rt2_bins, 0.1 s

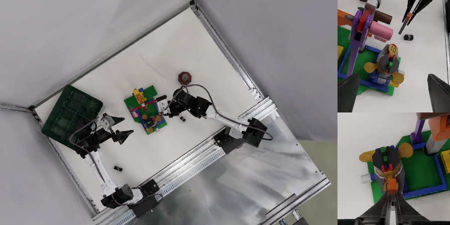R 296 -38 194, 25 84 -48, 95 -32 -6, 7. L 340 130 281, -2 -96 -28, -93 -9 36, 75. Camera 205 -15 1425, 6 -4 -100, -56 -83 0

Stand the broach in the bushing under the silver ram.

0 126 136 131 134 125 134 255 128 128 128 128 128 128 30
